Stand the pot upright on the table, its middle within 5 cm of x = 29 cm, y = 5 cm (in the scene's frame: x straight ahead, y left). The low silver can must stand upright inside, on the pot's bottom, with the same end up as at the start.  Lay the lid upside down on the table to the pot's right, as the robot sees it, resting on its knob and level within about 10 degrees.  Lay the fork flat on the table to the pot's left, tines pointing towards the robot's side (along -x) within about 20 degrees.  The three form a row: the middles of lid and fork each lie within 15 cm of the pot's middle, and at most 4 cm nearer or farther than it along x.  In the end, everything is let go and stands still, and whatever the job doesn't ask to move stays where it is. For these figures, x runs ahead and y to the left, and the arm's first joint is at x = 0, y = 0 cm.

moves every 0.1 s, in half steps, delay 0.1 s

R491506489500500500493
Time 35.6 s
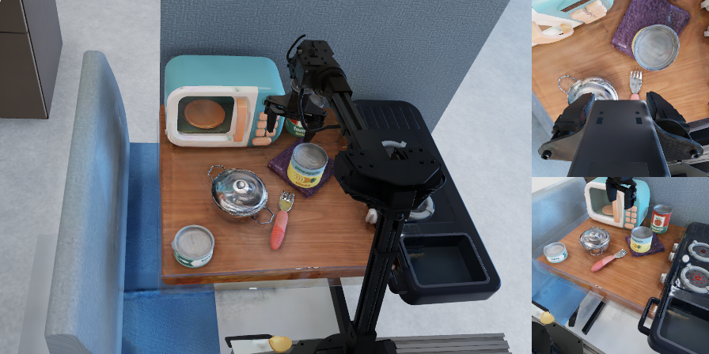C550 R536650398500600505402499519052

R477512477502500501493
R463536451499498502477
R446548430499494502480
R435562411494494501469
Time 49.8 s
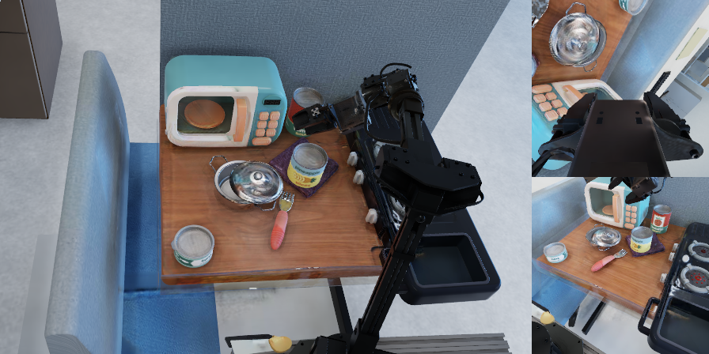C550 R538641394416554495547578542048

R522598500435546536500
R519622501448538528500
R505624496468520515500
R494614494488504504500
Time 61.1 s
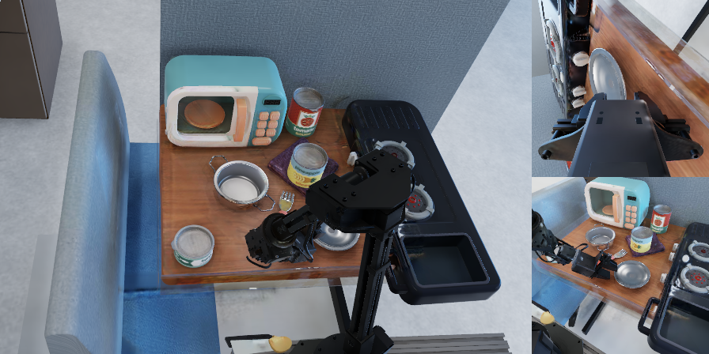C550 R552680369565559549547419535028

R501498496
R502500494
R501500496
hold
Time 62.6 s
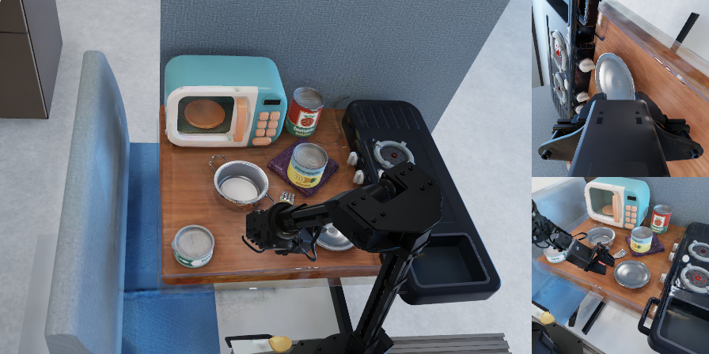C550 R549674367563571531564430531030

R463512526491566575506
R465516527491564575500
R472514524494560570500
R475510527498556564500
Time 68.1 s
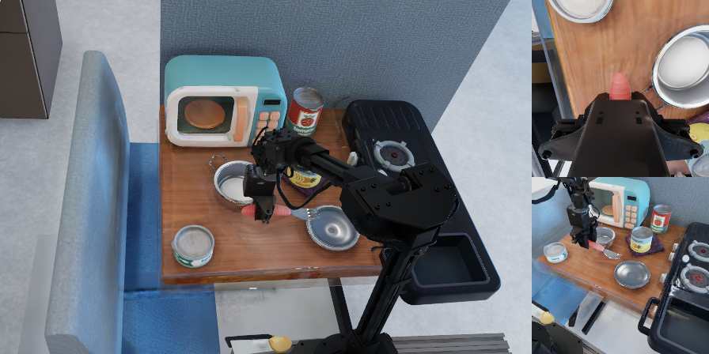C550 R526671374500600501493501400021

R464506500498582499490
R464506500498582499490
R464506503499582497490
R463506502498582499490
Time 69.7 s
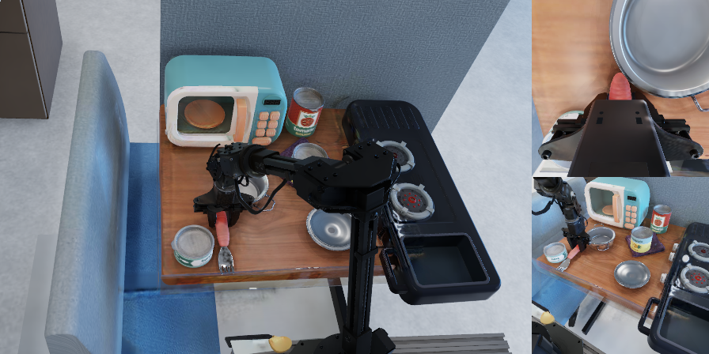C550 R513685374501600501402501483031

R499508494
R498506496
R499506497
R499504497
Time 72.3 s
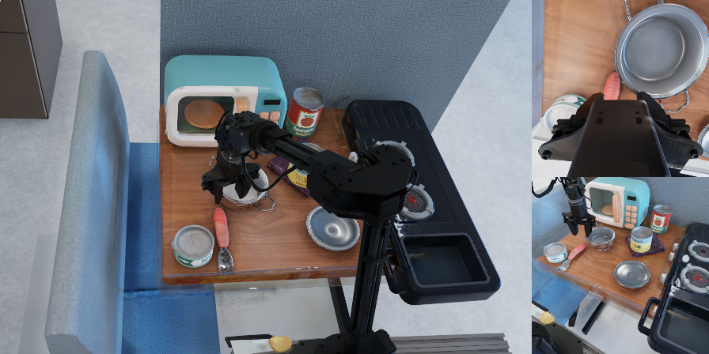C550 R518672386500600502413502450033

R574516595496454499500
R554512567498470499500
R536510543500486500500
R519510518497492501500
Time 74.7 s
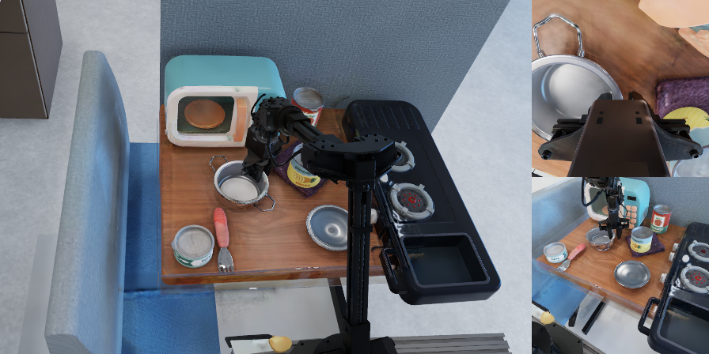C550 R529682402501600501429501429011

R496504495500498500490
R496504495500500500490
R495504497500500500490
R493490500
R493476503502498501490
R496480502
R496486502
R496492499
R496492502
R496492502
R494492501
R497494498
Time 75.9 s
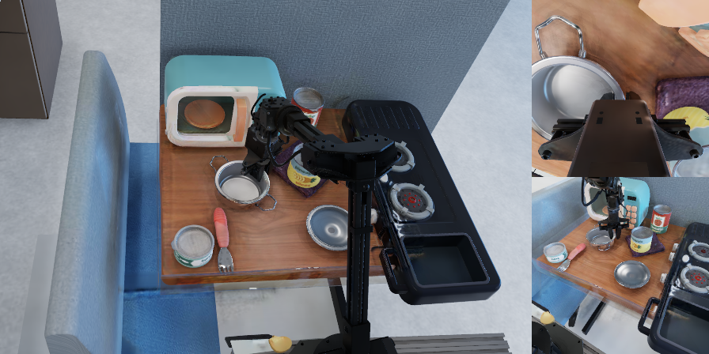C550 R529682402501600500429501429011

R497494501
R497496501
hold
hold
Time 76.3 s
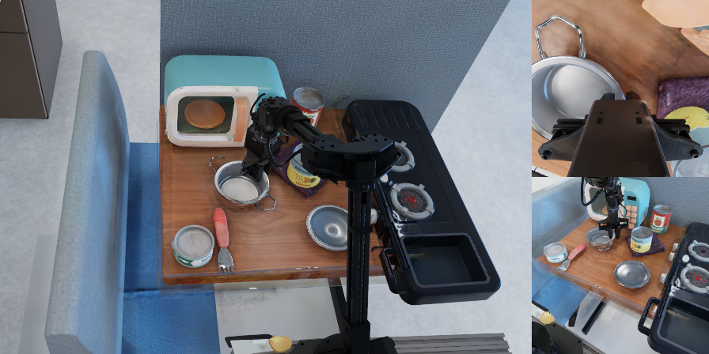C550 R529682401501600500430501429011

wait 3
R500488500
R500476500
R519470482499500497490
R538466465501498496490
R556476438
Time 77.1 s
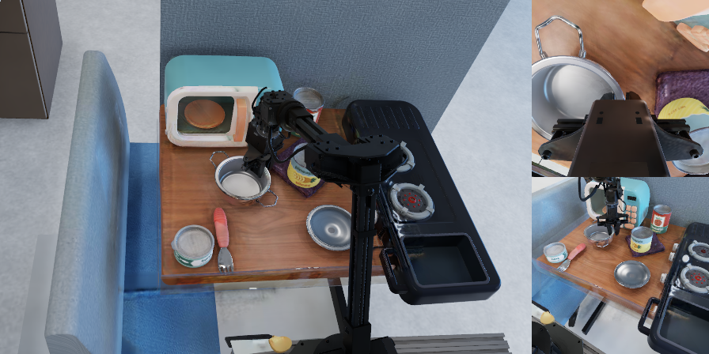C550 R530676398501600500430501428011

R566494416503500499490
R568508420
R561514430
R538532461
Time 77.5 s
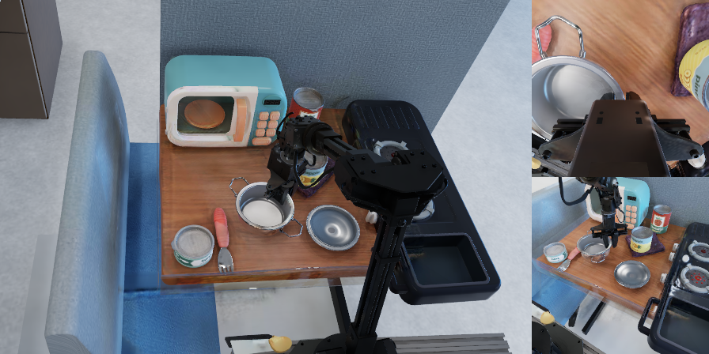C550 R541676381501600499431500427011

R521544487498502499490
R504540498
R499532494496502499490
R501522496
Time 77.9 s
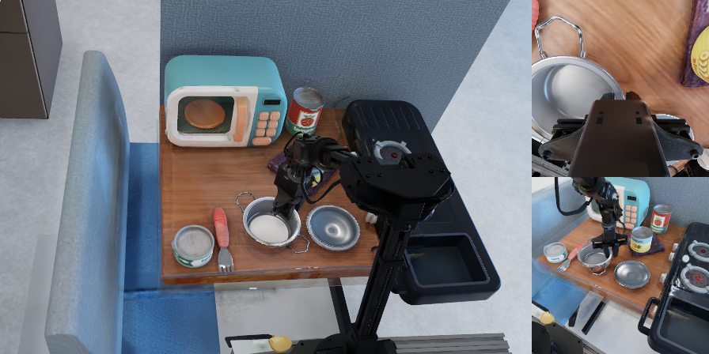C550 R542681380501600500431501427011

R504512498
R504508498500502500514
R504508498500502500510
R504508498498500499507
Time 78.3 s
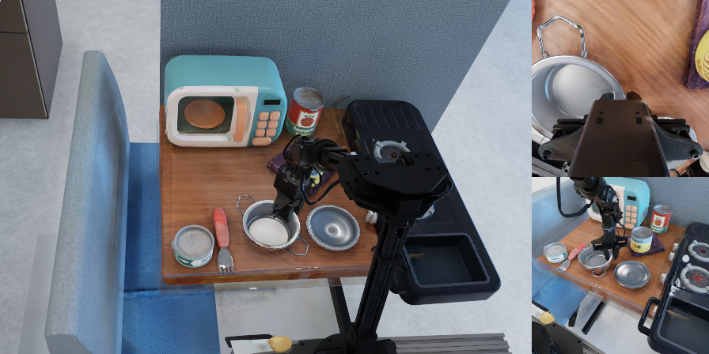C550 R542682380501600500431501427020

R504508498
R504506498
R503504499
R499490502500500500500
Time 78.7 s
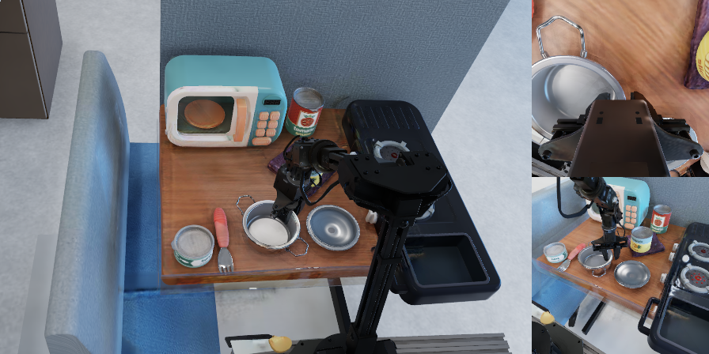C550 R542682380501600500431501427020

R498476506502500501500
R498480506
R499490504
R499492504
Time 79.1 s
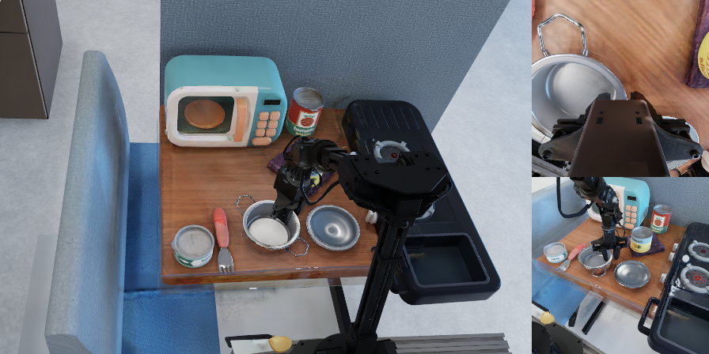C550 R542682379501600499431501427020

R499492502
R499492502
R499492504
R499494504
R501496503
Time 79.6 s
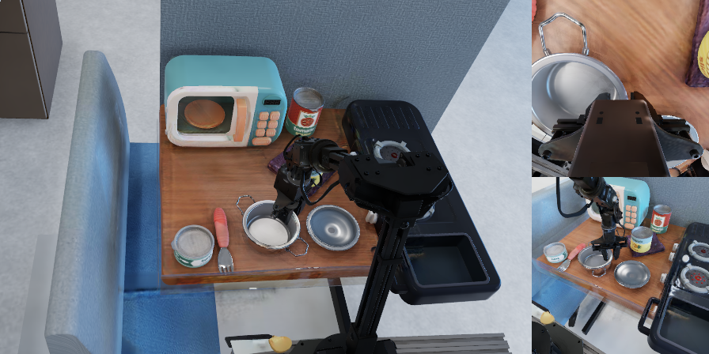C550 R542681380501600499431500427020

hold
hold
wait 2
R500486500
R503472499499500497500
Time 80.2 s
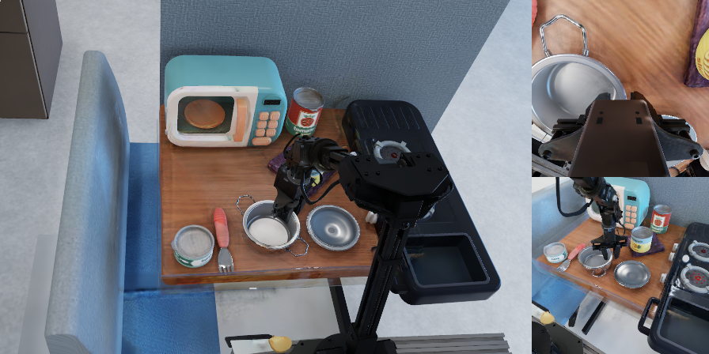C550 R542681379501600499431500427020

R496454499502494497500
R488442497504488498500
R443476481501464498500
R398512466498440499500
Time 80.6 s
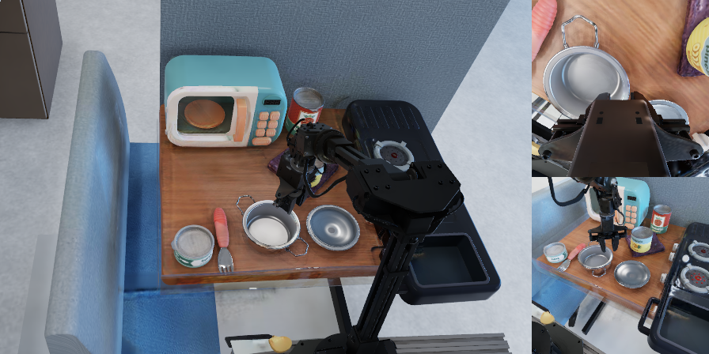C550 R539672378501600500436501423020

R370520461500428500506
R365512465503426499506
R381514466501434498500
R395514463499440497500
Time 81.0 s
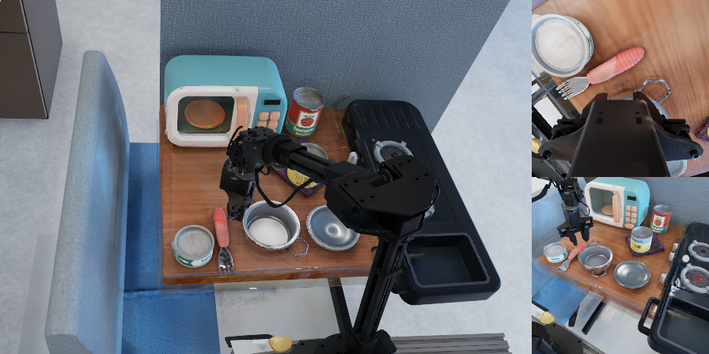C550 R513673372500600500479500402025

R428514471498456496500
R452512482499472497500
R479508491499486497500
R493506496499494497500
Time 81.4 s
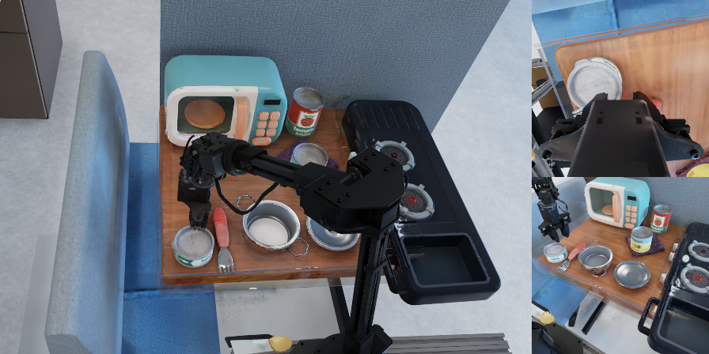C550 R502674369499600501500501400025

R499506497
R501506498
R501506498
R499506497
R498504499
R500504500
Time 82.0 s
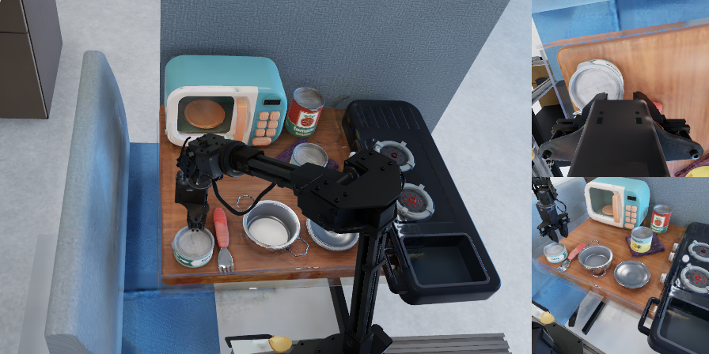C550 R502675368500600500501500400025

hold
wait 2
R503512499
R505524496
R505530496
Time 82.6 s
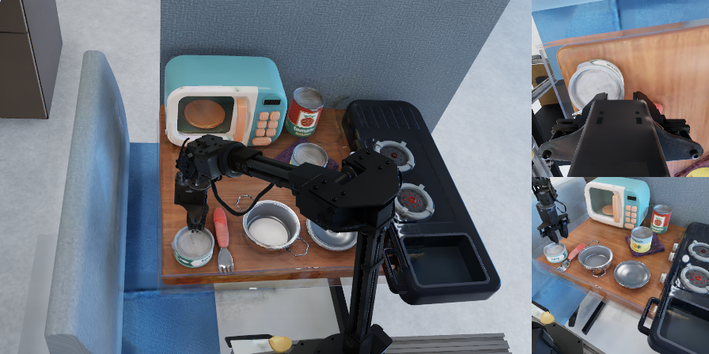C550 R502676369500600501501501400025

R504532498
R504530498
R504524498
R504514498500500500475
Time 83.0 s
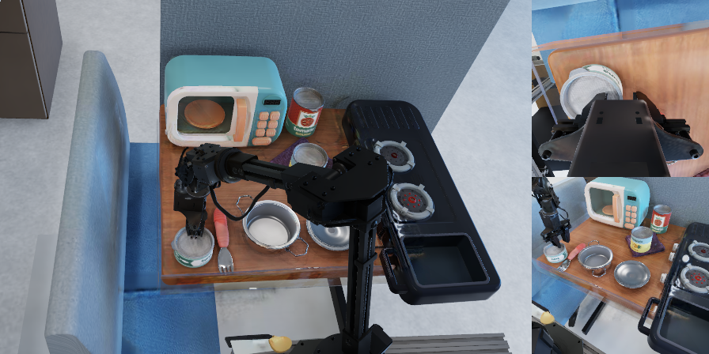C550 R502681369501600501501501400025

R502508497500500500475
R502504497500500500487
R502504497500500500494
R502504497500500500495
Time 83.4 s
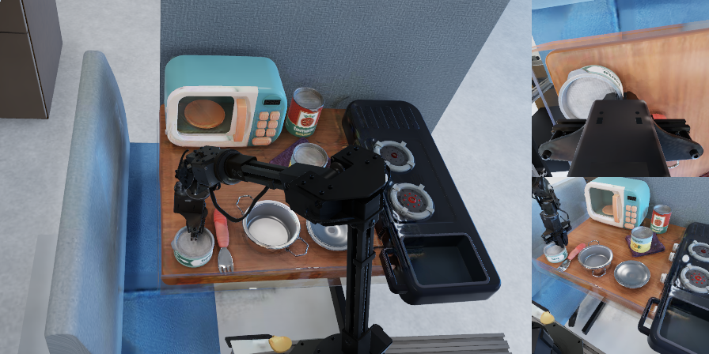C550 R502681369501600501502501400005

R503502499500500500495
R500490500502500501495
R495478504
R496480502
R498490503
R499492502
R499492502
R500492500
R500492500
R499494502
R500496500
R497496501
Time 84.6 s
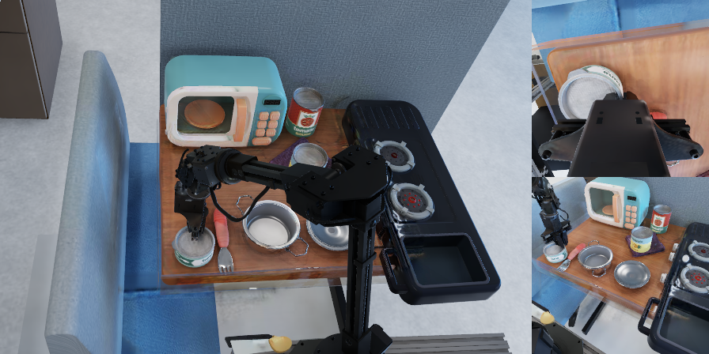C550 R502681369501600500502500400005

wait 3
R498486499
R500472500
R531458508500502500495
R564454516
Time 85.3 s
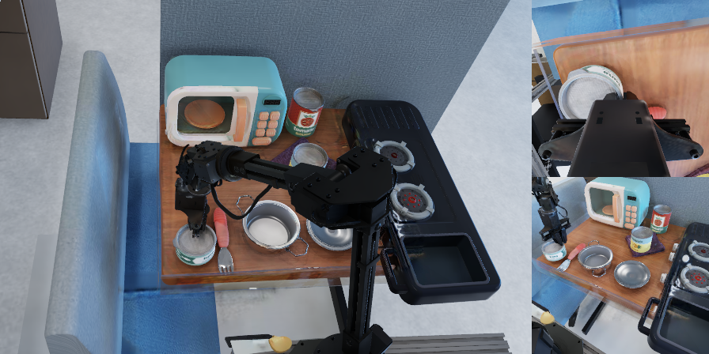C550 R503676368502600499503499400005

R596460528499506502495
R619470538498510503495
R616490539499510502495
R606502539503510502495
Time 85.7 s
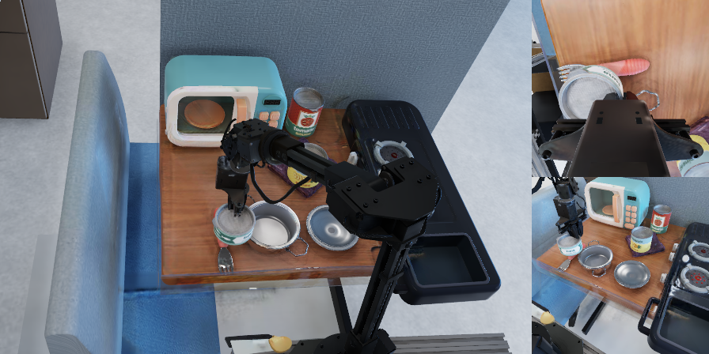C550 R522668376501600501504501400005

R575512524499508502495
R554516512496508499495
R526512505
R512510501
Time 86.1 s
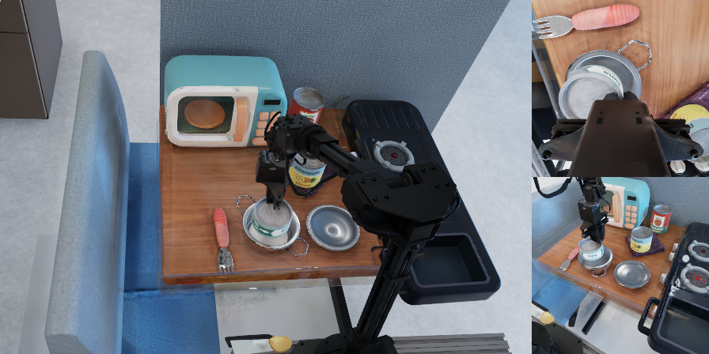C550 R533669379502600500502500400005

R506508499
R506508499
R504508501
R503508499
R503506499
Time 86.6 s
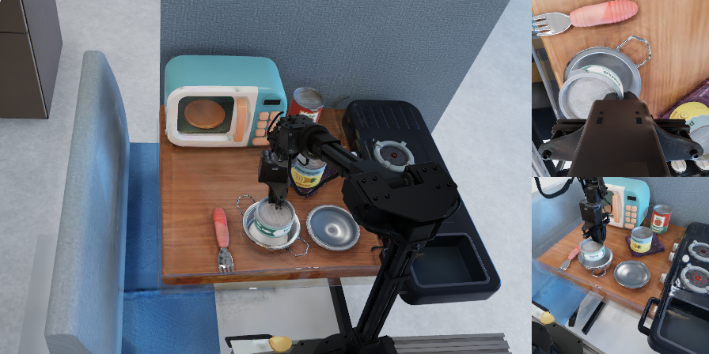C550 R534669379502600501502501400005

R503504499
hold
hold
hold
